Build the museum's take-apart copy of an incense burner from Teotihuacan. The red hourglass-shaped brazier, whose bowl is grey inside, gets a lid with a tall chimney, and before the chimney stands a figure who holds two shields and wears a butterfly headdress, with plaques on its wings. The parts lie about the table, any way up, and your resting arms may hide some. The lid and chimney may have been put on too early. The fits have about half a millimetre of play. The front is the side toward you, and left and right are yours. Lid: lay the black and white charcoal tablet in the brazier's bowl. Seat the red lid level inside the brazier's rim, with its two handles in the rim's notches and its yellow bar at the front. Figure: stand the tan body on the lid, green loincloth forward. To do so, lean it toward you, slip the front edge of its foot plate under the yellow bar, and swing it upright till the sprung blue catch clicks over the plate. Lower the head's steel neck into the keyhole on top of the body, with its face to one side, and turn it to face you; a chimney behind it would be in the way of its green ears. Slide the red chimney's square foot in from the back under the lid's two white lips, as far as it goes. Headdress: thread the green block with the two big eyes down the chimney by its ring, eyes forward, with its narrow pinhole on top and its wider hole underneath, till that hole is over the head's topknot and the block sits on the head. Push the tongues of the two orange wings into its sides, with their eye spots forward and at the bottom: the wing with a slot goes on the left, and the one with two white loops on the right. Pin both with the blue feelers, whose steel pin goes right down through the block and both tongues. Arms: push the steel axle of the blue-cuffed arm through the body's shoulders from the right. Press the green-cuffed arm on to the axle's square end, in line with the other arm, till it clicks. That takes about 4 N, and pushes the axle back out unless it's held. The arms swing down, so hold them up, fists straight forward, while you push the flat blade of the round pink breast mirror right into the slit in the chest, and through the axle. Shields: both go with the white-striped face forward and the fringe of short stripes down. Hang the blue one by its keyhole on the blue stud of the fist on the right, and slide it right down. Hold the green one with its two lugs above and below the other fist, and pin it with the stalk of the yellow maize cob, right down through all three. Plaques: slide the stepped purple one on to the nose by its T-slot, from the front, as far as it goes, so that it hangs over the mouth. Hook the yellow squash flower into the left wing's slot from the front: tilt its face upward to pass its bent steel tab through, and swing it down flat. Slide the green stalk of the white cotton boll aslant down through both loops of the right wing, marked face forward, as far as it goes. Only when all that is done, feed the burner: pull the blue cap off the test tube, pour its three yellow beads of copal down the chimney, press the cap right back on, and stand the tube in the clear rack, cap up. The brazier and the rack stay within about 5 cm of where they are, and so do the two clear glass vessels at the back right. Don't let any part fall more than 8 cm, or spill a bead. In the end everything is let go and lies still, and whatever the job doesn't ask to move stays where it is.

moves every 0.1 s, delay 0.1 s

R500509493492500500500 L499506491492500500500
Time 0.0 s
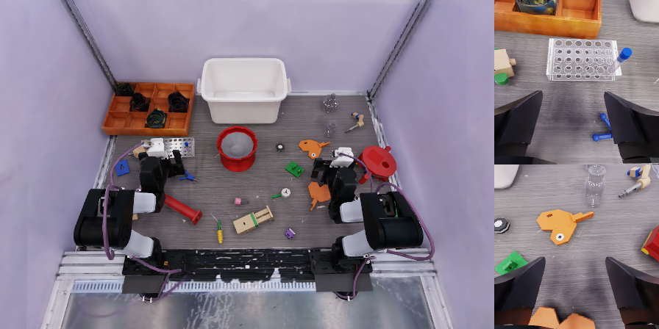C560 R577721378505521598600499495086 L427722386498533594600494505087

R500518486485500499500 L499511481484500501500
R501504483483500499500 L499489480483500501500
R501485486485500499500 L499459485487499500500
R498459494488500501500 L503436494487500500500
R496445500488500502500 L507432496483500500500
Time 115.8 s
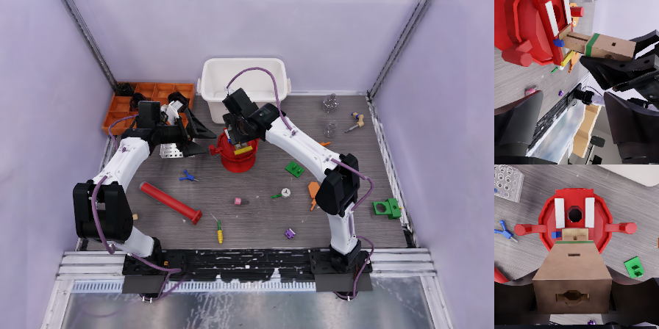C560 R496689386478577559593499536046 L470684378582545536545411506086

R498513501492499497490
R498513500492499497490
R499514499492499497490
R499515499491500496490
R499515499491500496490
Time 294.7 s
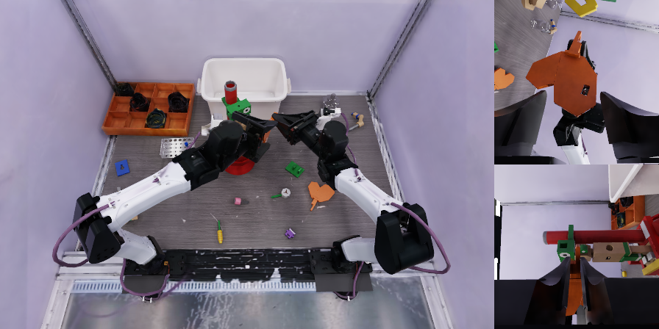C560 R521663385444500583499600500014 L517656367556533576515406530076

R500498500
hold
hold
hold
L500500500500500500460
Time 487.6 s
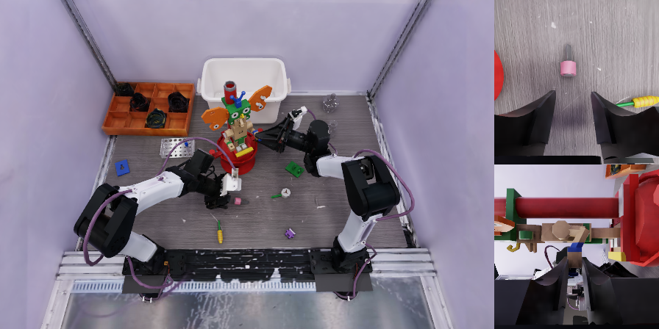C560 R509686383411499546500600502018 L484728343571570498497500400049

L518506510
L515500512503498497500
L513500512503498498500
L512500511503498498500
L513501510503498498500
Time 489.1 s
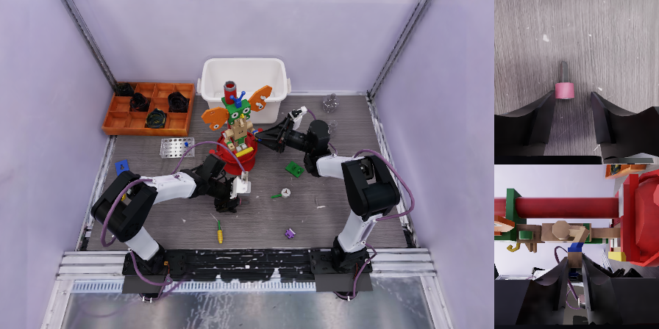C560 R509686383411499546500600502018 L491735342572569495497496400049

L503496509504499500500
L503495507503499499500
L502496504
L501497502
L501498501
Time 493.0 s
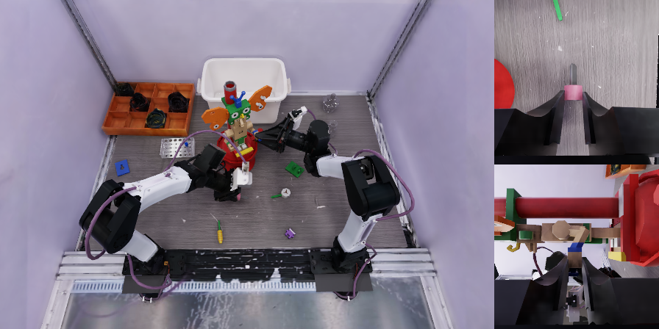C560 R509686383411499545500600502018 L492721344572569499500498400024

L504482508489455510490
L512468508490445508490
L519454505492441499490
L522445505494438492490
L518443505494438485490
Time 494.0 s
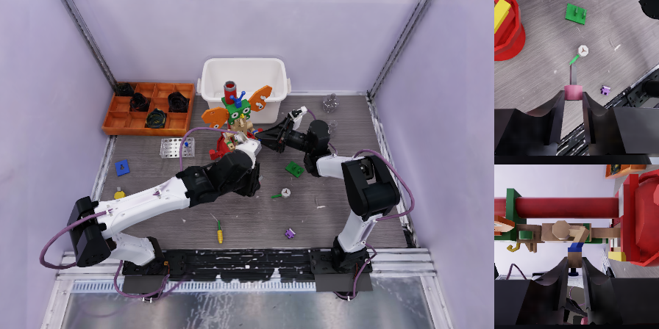C560 R509686383411499545500600502018 L507687344551562560586467461024

L487492548504436481490
L485498549507437482490
L483494546513440480490
L482486545518442478490
L488482538521452480490
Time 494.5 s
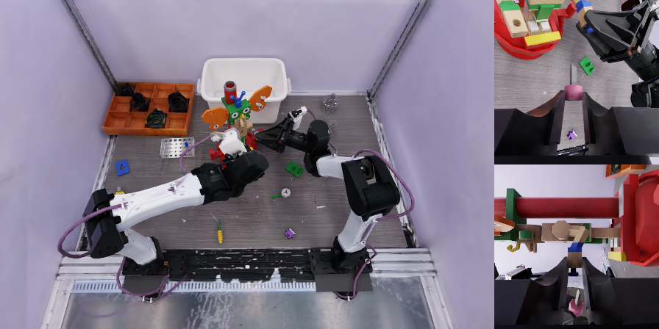C560 R509686383411499545500600502018 L506683359514551585581445519024

L494481533522460482490
L491489530517473490490
L486496530512482496490
L481500527508487501490
L479504525506489503490
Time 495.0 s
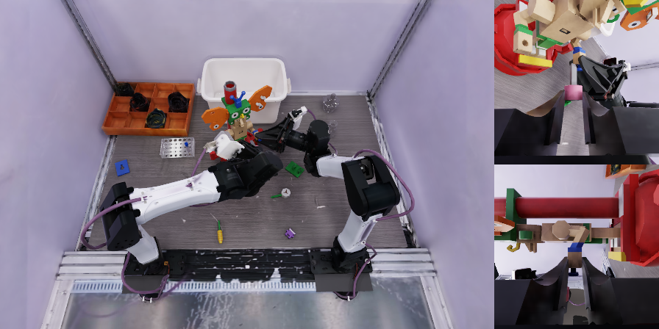C560 R509686383411499545500600502018 L506677367497538592562428531024

L482508518504492505490
L487510511503494507490
L489511506503495508490
L489512504502496508490
L489512505502495508490
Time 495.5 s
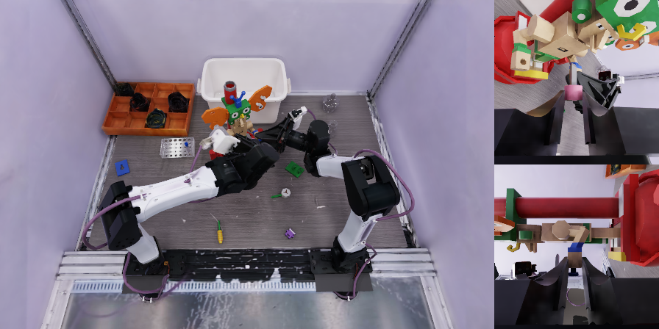C560 R509686383411499545500600502018 L504676372494536593558425533024

L489513505502495508490
L490512504502496508490
L492511504501497506490
L496508503501498504490
L499503502
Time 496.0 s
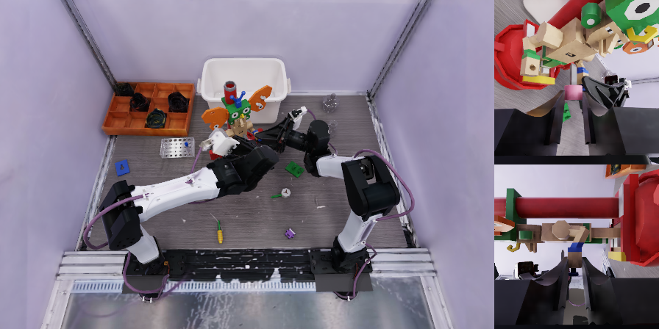C560 R509686383411499545500600502018 L501679373489534593562429533024

hold
hold
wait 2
L500500500
L499501502
L498501503
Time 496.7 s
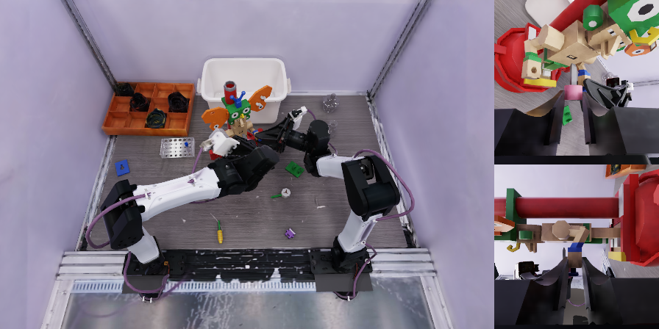C560 R509686383411499545500600502018 L501679373488533594562429533024

L496501504
L496500504
L497499503
L499497501
L500497500
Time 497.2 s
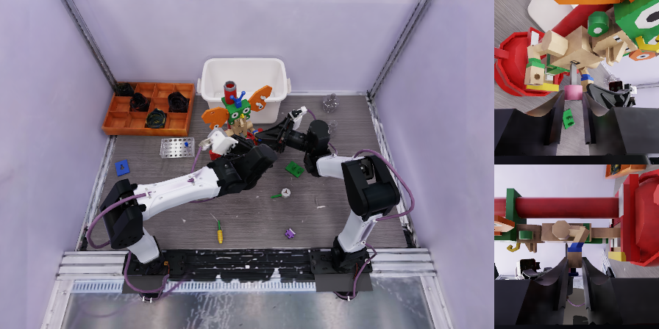C560 R509686383411499545500600502018 L499680375486532594563430534024

L501496499
L501496499
L501497499
L501496499
L501496499
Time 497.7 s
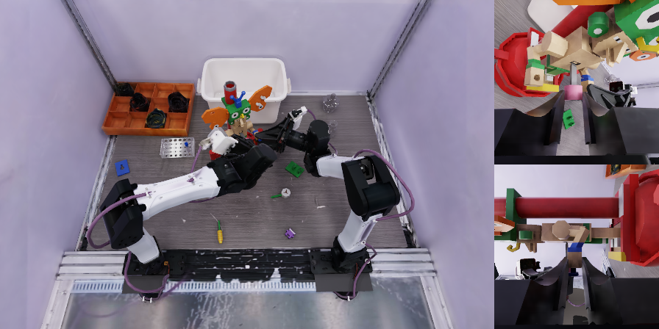C560 R509686383411499545500600502018 L499680375487533594563430534024

L500496498
L500496498
L500496499
hold
hold
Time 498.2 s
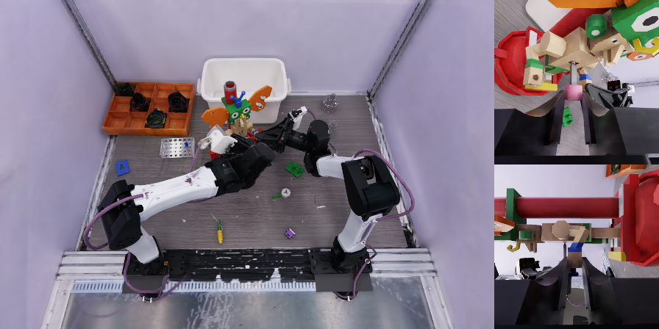C560 R509686383411499545500600502018 L499679375488533594562429533024

hold
L500500501
L499500503
L499500503
L499500502
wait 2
L500500501
L500500503
L499500503
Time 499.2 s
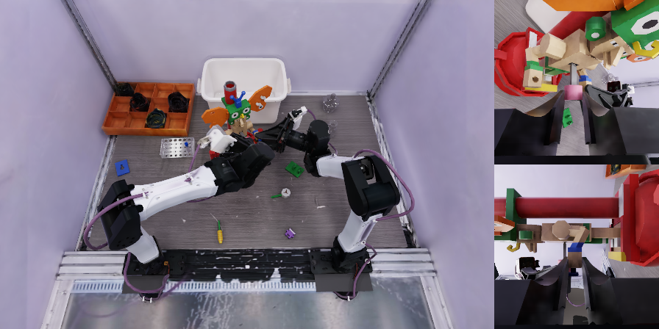C560 R509686383411499545500600502018 L499679375488533594562429533024

L498500504
L499500503
hold
hold
hold
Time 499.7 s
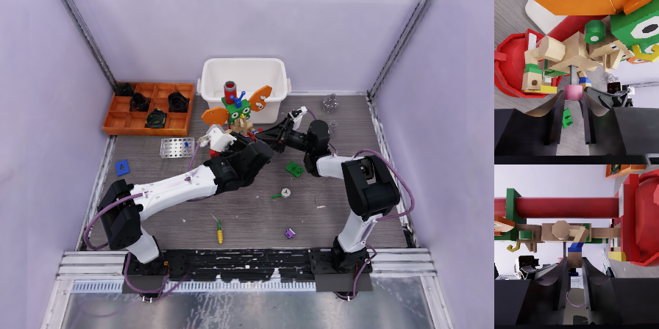C560 R509686383411499545500600502018 L499679376488534593562429533024

L499500502
L498500503
L497500504
L497500504
L498500504
L498500503
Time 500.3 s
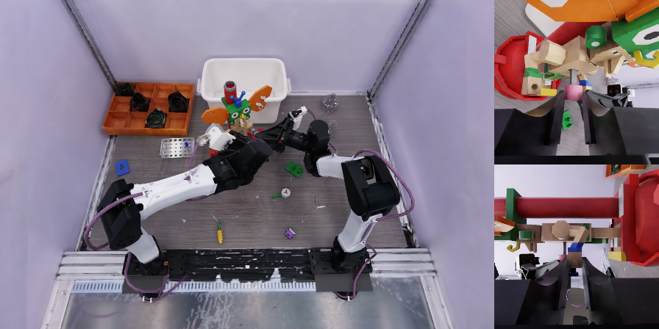C560 R509686383411499545500600502018 L498679378488533594562429533024

L498500503
L498500503
L497500504
L497500505
L497500504
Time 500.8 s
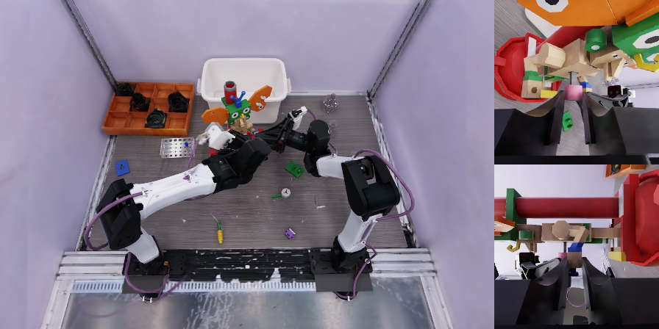C560 R509686383411499545500600502018 L498679378488533594562429533024

L497500504
L498500503
L498500503
L498500502
L498500502
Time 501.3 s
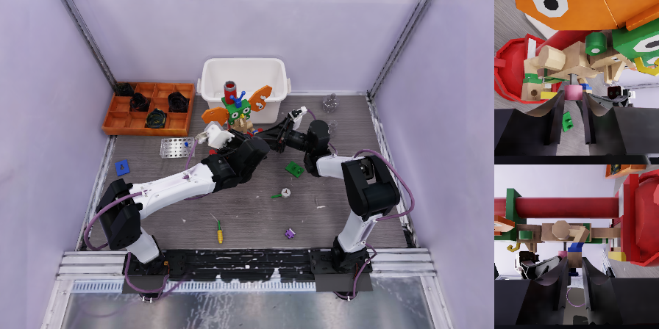C560 R509686383411499545500600502018 L497679379489533594562429533024

hold
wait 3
L499500502
L498500503
L497500504
L497500504
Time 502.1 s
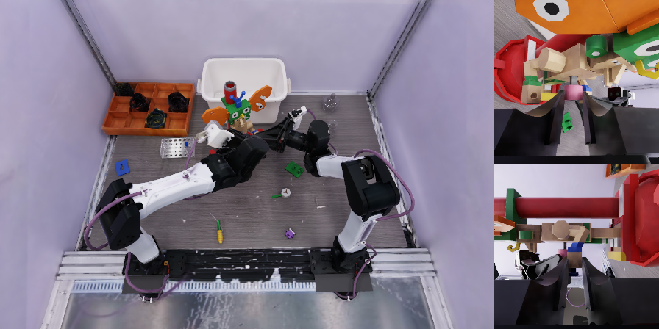C560 R509686383411499545500600502018 L497679380489533594562429533024

L497500505
L497500505
L497500505
L497500505
L497500504
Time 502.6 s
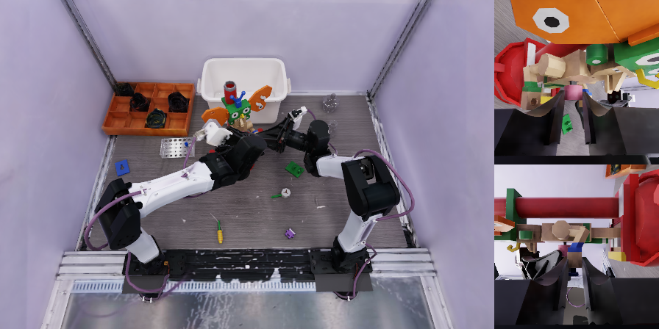C560 R509686383411499545500600502018 L496679381489534594562429533024

L498500504
L498500504
L497500504
L498500503
L498500503
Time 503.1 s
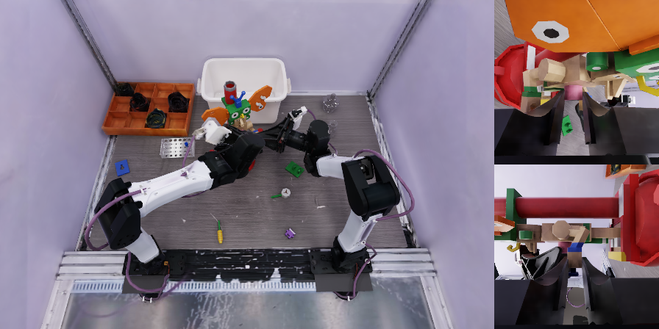C560 R509686383411499545500600502018 L496679382489534594562429533024

L498500503
L498500503
L498500503
L498500503
L498500503
L498500503
L498500502
L499500502
L499500502
L498500502
L498500502
L498500503
L498500504
L498500504
L498500504
L497500504
L497500503
L497500503
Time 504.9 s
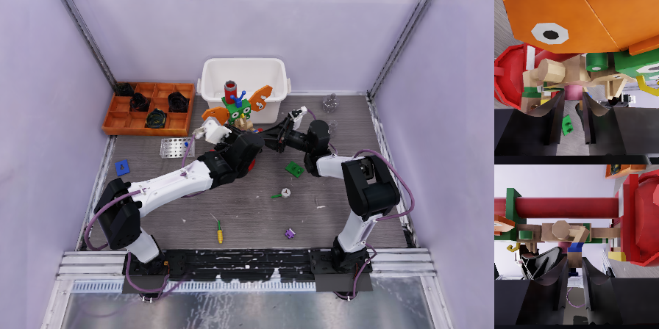C560 R509686383411499546500600502018 L496679382490534594563429532024

L497500503
L497500503
L497500503
L497500503
L497500503
L497500504
L497500504
L497500503
R500500500500500500526 L499500502
R500500500500500500526 L501500500500500500490
R500499500500501500524
R501494506503504501500
R501490508505505502500 L502500499
R502489508505505502500 L502500498
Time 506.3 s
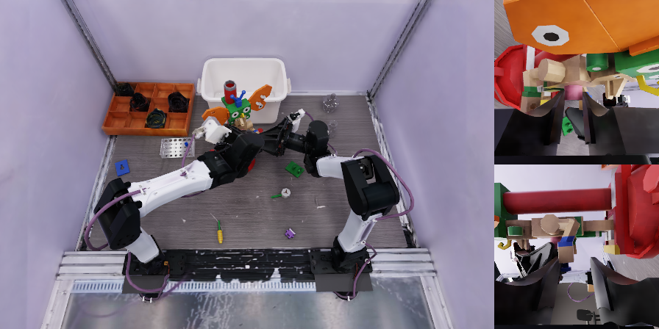C560 R508689381409503542502600497043 L496679383490534594563429533024

R501489508505505502500 L502500498500500500520
R501490506504504501500 L502500498500500500520
R501492504503503501500 L502500498500500500518
R501493502 L506502495
R500493501 L507502494
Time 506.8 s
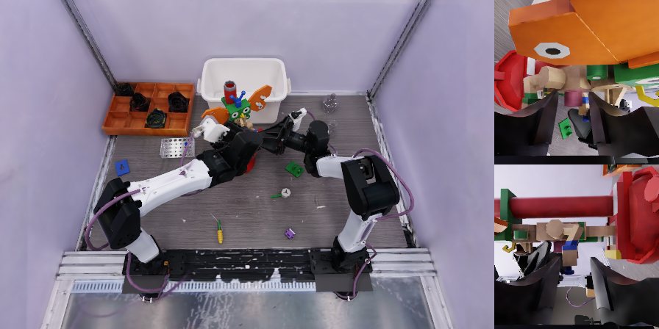C560 R509688383411501545501600500043 L494678384488533594561428533043

R500494500 L505502495
R500495499 L505502496
R500495499 L504502496
R500495499 L502502498
R500495499 L499502492498500501500
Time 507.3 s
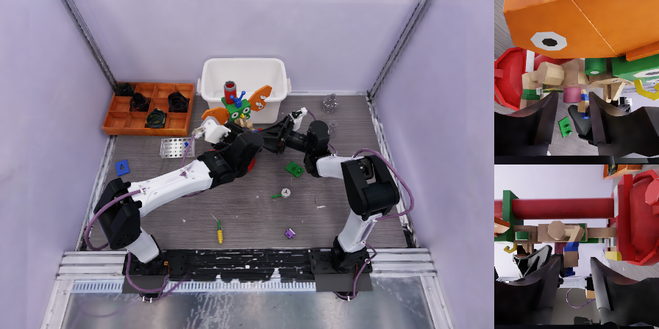C560 R509687383411501546501600501043 L495678383489533594562428533043

R500496499 L496502487498498502500
R499497499 L496498477498498502500
L495492471499497501500
R505500496500498500500 L498486467501500496537
R510500492500497500500 L500479465503503490537
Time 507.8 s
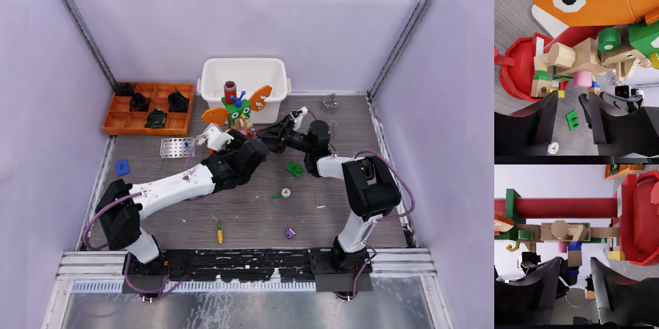C560 R509686383411500546501600502043 L497681375488536592565432535053

R519501487500497500500 L475483477504503488526
R526503483500497499500 L450495488504503489500
R525509484503505496500 L429509502503502494500
R518513487506512493500 L426511513503503497500
R491517478514515488500 L434518521502505505500
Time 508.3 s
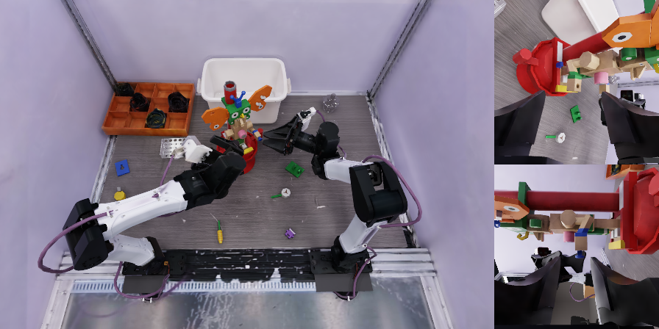C560 R516684379412499548502600506043 L477681370490534593558425533079

R471520474519517484500 L441526524499507512500
R449529469523515478500 L448533528496509518500
R443537470524515474500 L451536531493511522500
R449546474526518469500 L450534529493513522500
R457552475527520466500 L448535527493514523500
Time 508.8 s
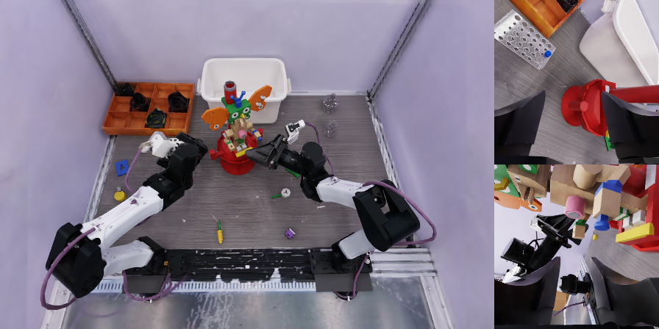C560 R496687363417499556522591534043 L448695381480539590569441541079

R467553468530520462500 L445536520492514523500
R475550462532520459500 L444534516493515523500
R483547452531515461500 L442529511494516522500
R488544444529510464500 L440527507495516522500
R497538452521505471500 L438524501496517523500
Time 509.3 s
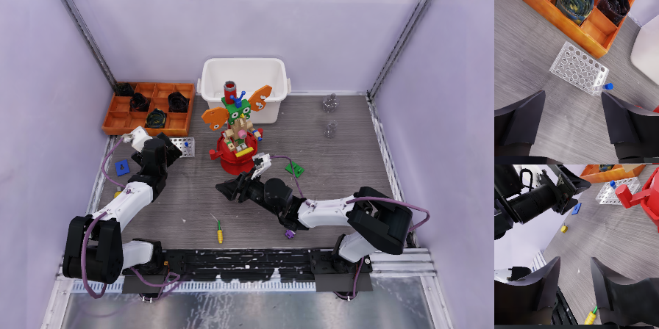C560 R480697343422505563551563558043 L423710385473546584582466546079

R501533463515502478500 L438521497497517523500
R507528485508503484500 L438519490498518524500
R510526498505504488500 L438516486499518524500
R510524503502504490500 L439514483500512520500
R509524500501502491500 L439512483501505516500
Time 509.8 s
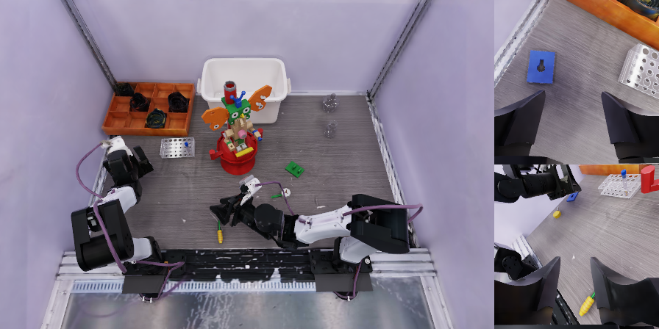C560 R477699331423507564560544567043 L393723378466550580590492544079

R507523498500501492500 L463512498502505510500
R507523498500501492500 L484513511501508506500
R505521498500501493500 L501506517503510504500
R503516498500500495500 L504495518505510503500
R501511499499500496500 L501483518508508504500
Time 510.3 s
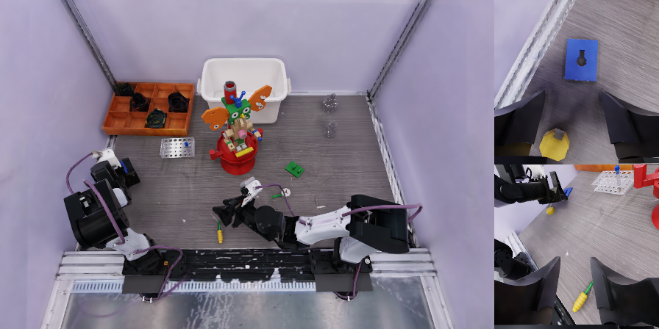C560 R479704331425511565563540566043 L380734373463555574590501544079

R501506500 L500480517509507504500
L500481516508506504500
R499498500 L500481516508506504500
R499497500 L499483514507505504500
R499497500 L499487511506503503500
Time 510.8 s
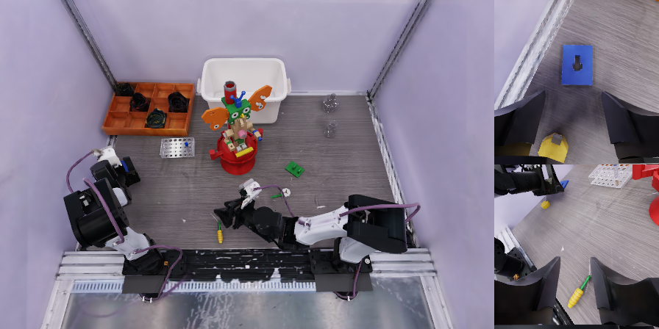C560 R479706331425513565564538566043 L380731376465551579591501540079

R499496500 L500492506503502501500
R499496500 L500497502
R499496500
R498496500
R498496500 L500501497
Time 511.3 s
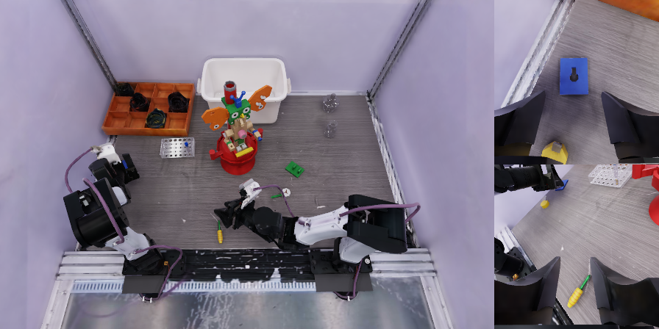C560 R480706331425514565564538566043 L380729378466548581592501538079

R498496500 L500501497
R498496500 L500501497
R498496500 L500501498
R498496500 L500501498
R499496500
R498496500
R499496500
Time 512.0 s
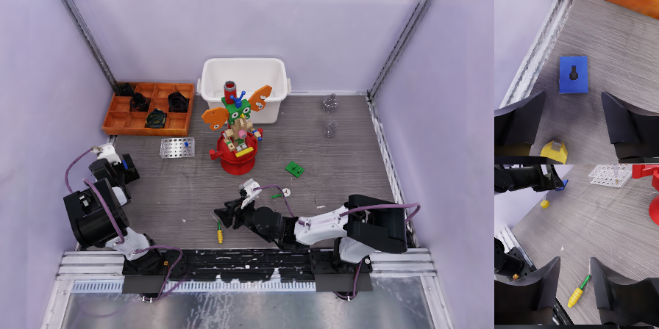C560 R480706331425514565564538566043 L380729377466548581592501538079

R499496500
R499497500
R499496500 L495504506500499499491
R499497500 L492507513500499498491
R499497500 L492507512500499499493
L494513513
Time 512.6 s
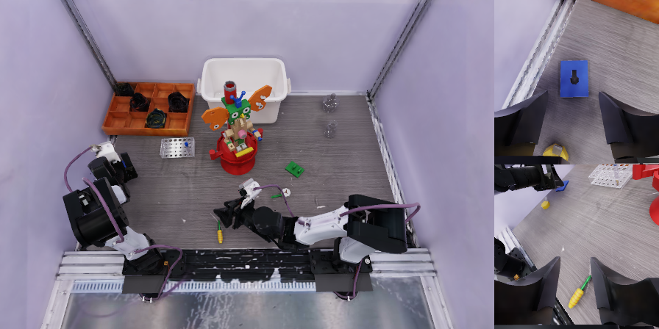C560 R479706331425513565564539566043 L379729380466548581592501538071

L496513511500499498500
L495512514
L496508513
L497506512
L498506511
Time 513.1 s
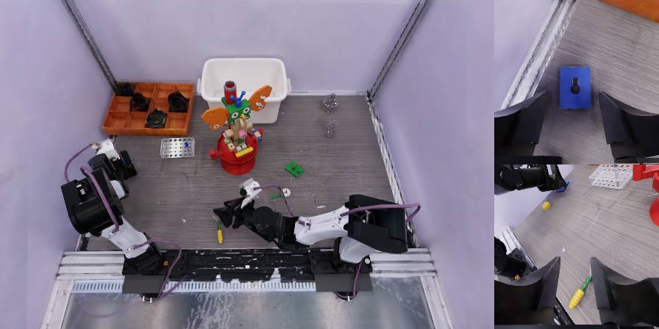C560 R479705331425513565564539566043 L377732383467550580592500538071

L498507512
L498507510
L498508509
L498508509
L499508508
